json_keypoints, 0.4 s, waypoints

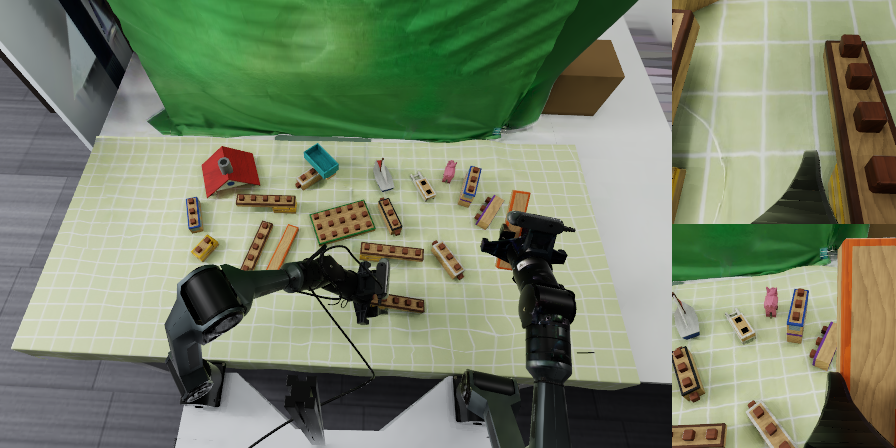R 279 -334 271, 82 -11 -57, -12 -99 1, 31. L 195 -100 43, -2 -66 -75, -100 2 1, 58. Camera -83 -6 977, 45 3 -89, 5 -100 0
{"right": {"points": [180.9, -320.7, 339.0, 282.1, -308.5, 270.7, 275.9, -359.1, 271.5]}, "left": {"points": [196.8, -20.6, 132.8, 155.5, -99.2, 43.1, 233.6, -100.6, 42.4]}}

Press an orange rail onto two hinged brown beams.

{"right": {"points": [180.9, -320.7, 338.3, 280.3, -324.0, 270.4, 277.9, -343.9, 270.8]}, "left": {"points": [197.8, -23.1, 128.6, 160.4, -101.8, 38.9, 230.8, -103.4, 38.5]}}
